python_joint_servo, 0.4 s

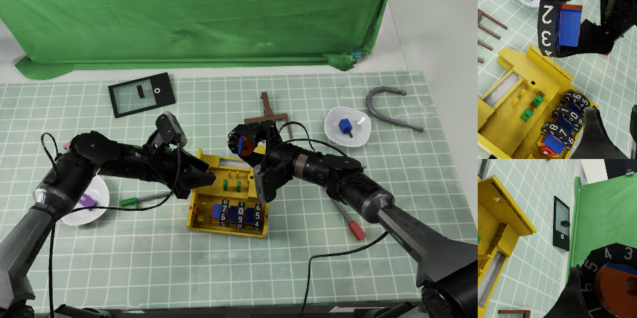R joints 23 90 -51 -72 -33 -17, 347 -12 218, 50 79 -35, 39 15 91, 64. L joints -13 82 -62 -57 62 65, 273 63 235, 14 -80 -59, -84 -41 36, 30. Camera -1 -1 860, 44 0 -90, 0 -100 0
right.servo_j([0.407, 1.568, -0.888, -1.265, -0.571, -0.299])
right.gripper.move(0.064)
left.servo_j([-0.225, 1.426, -1.074, -1.000, 1.078, 1.133])
left.gripper.move(0.030)

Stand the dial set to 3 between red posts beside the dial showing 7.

right.servo_j([0.423, 1.514, -0.804, -1.322, -0.667, -0.376])
right.gripper.move(0.023)
